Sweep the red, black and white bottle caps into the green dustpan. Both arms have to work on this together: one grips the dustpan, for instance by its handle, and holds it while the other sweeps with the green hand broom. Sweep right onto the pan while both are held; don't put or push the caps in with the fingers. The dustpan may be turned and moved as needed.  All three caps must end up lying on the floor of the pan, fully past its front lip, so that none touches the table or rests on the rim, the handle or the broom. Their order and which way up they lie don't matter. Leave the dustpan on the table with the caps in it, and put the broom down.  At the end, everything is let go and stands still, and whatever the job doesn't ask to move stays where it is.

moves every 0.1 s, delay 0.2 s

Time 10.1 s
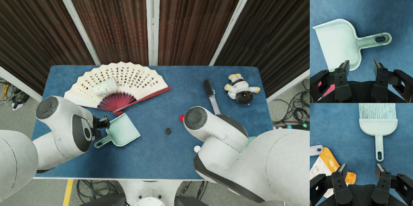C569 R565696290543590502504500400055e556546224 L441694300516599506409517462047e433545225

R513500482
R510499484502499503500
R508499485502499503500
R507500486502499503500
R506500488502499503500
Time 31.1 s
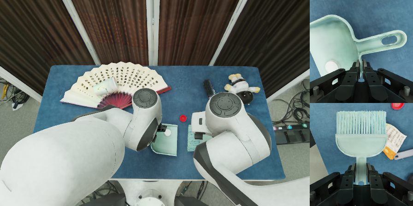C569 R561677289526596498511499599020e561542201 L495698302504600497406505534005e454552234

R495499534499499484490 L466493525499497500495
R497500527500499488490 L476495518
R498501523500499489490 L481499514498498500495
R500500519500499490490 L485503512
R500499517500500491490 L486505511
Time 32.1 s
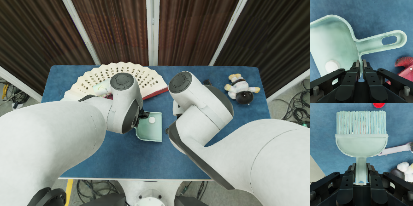C569 R556677304548588495509501600020e549545219 L478699315503600498404504528005e450554240

R500498510501500494490 L492501507
R500498509501500495490 L494500506
R501498508501500496490 L496499504
R502498506501499497490 L497498503
R503498504501499497490 L498498502
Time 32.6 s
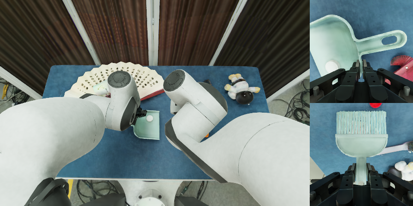C569 R555677306551586495509501600020e547545222 L476700317503600498404504527005e450555242

R503498503501499497490 L499497501
R503498503 L499497501
R502498503 L499497500
R501499502 L498497500
L498498500
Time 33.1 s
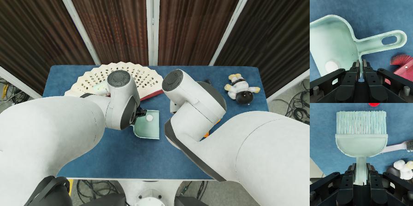C569 R556677307553585495508500600020e547546222 L475701318503600497404504527005e450555242

hold
hold
hold
hold
hold
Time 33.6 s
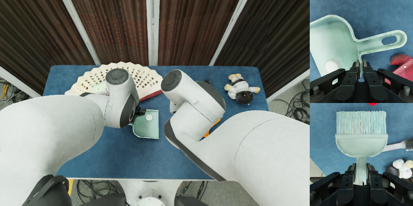C569 R556676308554584496508500600020e547546223 L475700318504600496404505527005e450555243

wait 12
R499506499500501500490 L501504499501499500495
R498512498501501499490 L501509498
R498514498 L501516498
R497514499 L501523499
R497511500 L501522501
R497508502 L500519503
R498505503 L500514504
R498504504 L500511505
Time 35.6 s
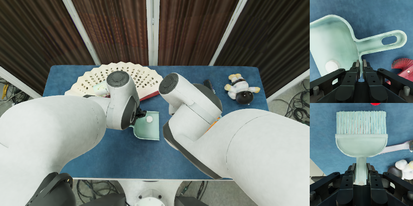C569 R556679306556583495510500600020e545547225 L475703317504600495404505526005e451556244

R493507506502495508490 L499510504
R488511507502492514490 L499509503
R487516505501490520490 L499509502
R488520501500491525490 L499509502
R488523497499494529490 L499508502
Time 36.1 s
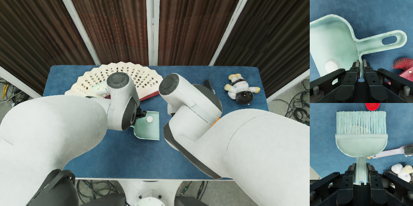C569 R553681309551586499505498600020e545547225 L475704317505600496404506526005e451557244

R487524495499497531490 L499508502
R485526494500498531490 L499508502
R484528496501498530490 L499508502
R477522497501498521490 L499508502
R470514498502498511490 L499508502
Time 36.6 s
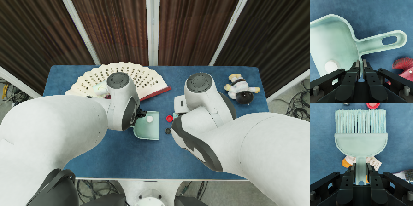C569 R547689309518598499501501600020e547547226 L475704317505600496404506527005e451557245

R465504499502498505490 L499508502
R463498500502499503490 L499508502
R464495500502500503490 L500508501
R468495500502500503490 L503508500
R467496498502500503490 L505508499
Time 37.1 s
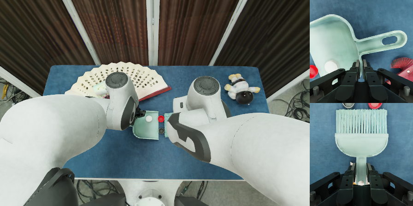C569 R540693309506600499499501600020e546548229 L474704318505600497404506526005e451557245

R466496497501501503490 L507508498
R464496496501501503490 L508508497
R463496496501501502490 L509508497
R470496496 L509508496
R472496496 L509507496
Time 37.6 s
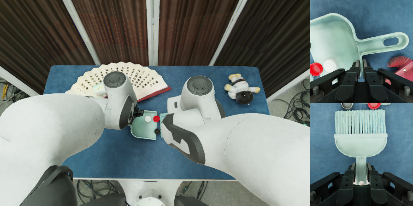C569 R534693309506600500498500600020e545548229 L473704319505600497404505527006e450557245

R482496498 L507507497
R489496501 L506507497
R495496501 L506507497
R498496501 L506507497
R499497501 L506507497
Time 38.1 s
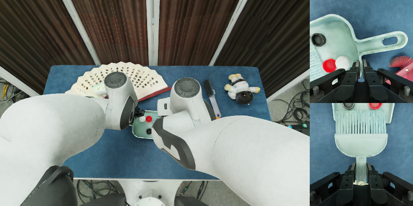C569 R526692308505600501498499600020e543548228 L474704319505600497404506528005e450557245

R499497500 L505507497
R499497500 L505507497
R499497500 L505507497
R499498499 L505507497
R500498499 L505507497
R500498499 L505507497
L505507497
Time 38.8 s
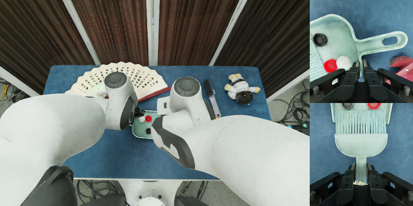C569 R525692309505600501499499600020e543548228 L474704319505600497404506528005e450557245

L505507497
L505507497
L505507497
L505507497
L505507497
L505507497
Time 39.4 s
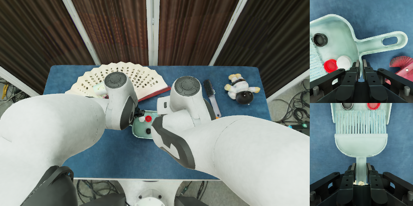C569 R525691309504600501500499600020e543548228 L474704319505600497404506528005e450557245

L505507497
R510489499500501500490 L505507497
R520478499 L505507497
R522476500500502500490 L505507497
R531477500501507500490 L505507497500498500495
R538481499501512499490 L505508497
R532489498502534499490 L504508497500498499495
R522495497502553499490 L503508498500499498495
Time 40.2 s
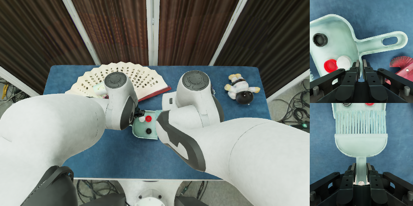C569 R530685309504600500504500600020e547546223 L474704318505600497404506527005e450557245

R511499496503567498490 L502508498
R505501497503573498490 L500508498500500498495
R499510497506558502490 L500507498499500497495
R495518498509542505490 L500507497
R491525498513529507490 L499506497499500497495
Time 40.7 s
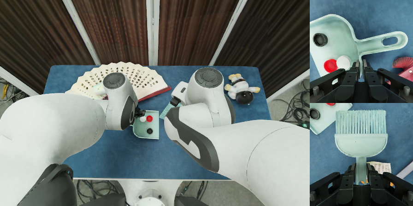C569 R536683309503600499565498576020e549545221 L475705318508600497404509526005e450557246

R489531498515523508490 L499505498
R488534499515521508490 L499505498500500497495
R488535500515519508490 L499504498e489501506
R490538502515517507490 L499504498500501497495e487501506
R495542503515516505490 L498503498
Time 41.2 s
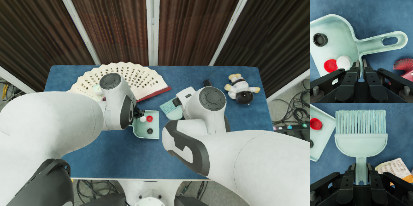C569 R533689308495599512587498549020e547546222 L475706318512599497404512526005e448558247

R502543504512513504490e521530564 L497502498499501498495
R505545505510512504490e530535568 L497501498499501498495
R505535505507509503490 L498501498
R501524504505506503490 L498501498
R496512505504504503490 L499500498
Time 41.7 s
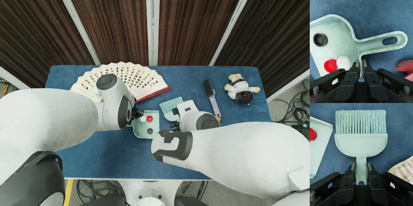C569 R530702307491595529595499532020e548552237 L475707318516599496405516525005e445558249

R494504507503503502490 L499500498
R495502507503502502490 L499500498
R496502507503502502490 L499500498
R497503506502502502531 L499500498500500500514
R499504503501501501531 L499500498500500500514
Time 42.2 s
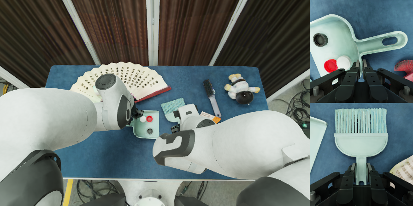C569 R530706308491595531596499529020e551556244 L475707318516599496405517526005e444558249

R500503502500501500531 L499500498500500500512e495499501
R500502501500500500522
R500500501500500500513 L501498502
L500498503
L500498503
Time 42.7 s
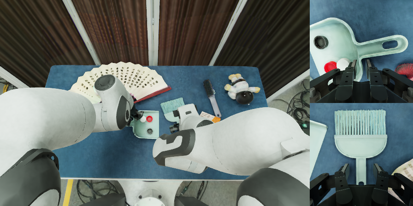C569 R529707309490594533596500528049e552557246 L474707317517598495405518525018e444558250

L500498502
hold
hold
hold
hold
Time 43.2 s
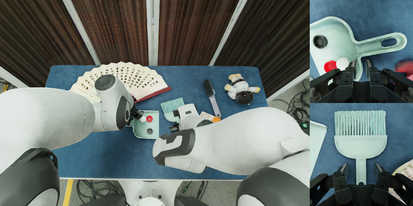C569 R529707309490594533596500528051e552557246 L474707318517599496405517527018e443558250

hold
R502479499 L497479500
R502459499 L493459501
R507440498499500500517 L487440499
R511428495499500500517 L482429495
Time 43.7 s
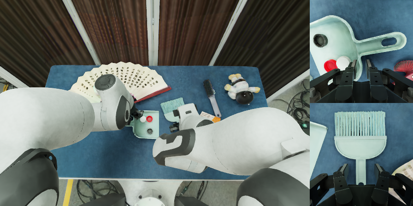C569 R529705310490594533596500528051e551556243 L474706319516599497405517526018e443557248

R517423490499501499531 L477425491498500500540
R520423486499500499522 L476426487498500500540
R516445483499500498514 L482448486498500500540
R510467482 L489470486498500500540
R505487483 L495489487498500500540
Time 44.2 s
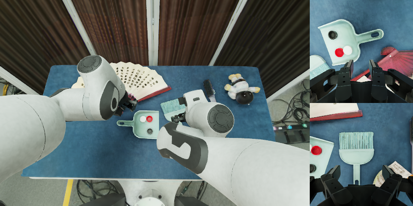C569 R532682313490593534596501527083e549545221 L469682321517599498405517526036e438548234

R502499484 L498500488497501500534
R501502487497500500500 L499503491497501500525
R500502490 L499502493497501500516
R500499493 L500500495498501500506
R500497496 L500499498
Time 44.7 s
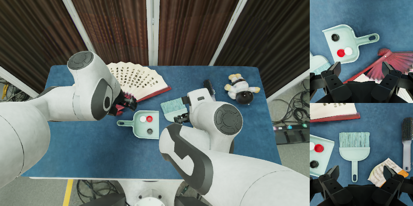C569 R534677310491594534596499528085e547543210 L467677318517599498405517525082e436546228

R500497498
R500498499 L501498500
L502498500
L501498501
L501498501
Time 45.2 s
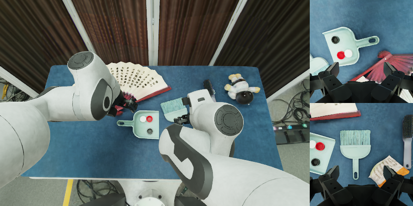C569 R534676309491594533596500527085e546543208 L467677317516599496405517525085e436546228

hold
hold
hold
hold
hold
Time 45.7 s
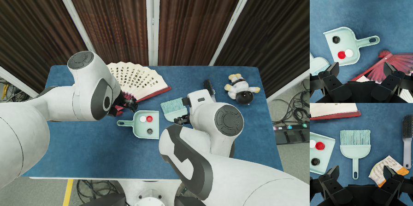C569 R534676309491594533596500528085e546542208 L467677317516599496405517526085e436546227

hold
hold
hold
hold
hold
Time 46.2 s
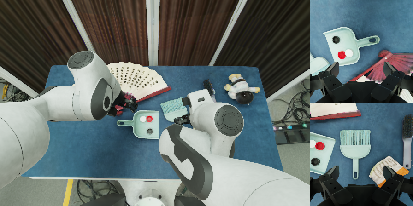C569 R534676309491594533596500528085e546542208 L467677317517599496405517526085e436546227

hold
hold
hold
hold
hold
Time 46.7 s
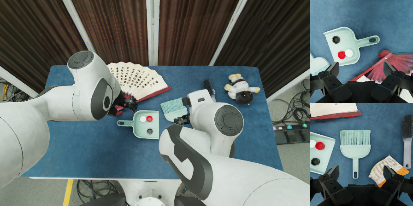C569 R534676309491594533596500528085e546542208 L467677318517599496405517526085e436546227

done
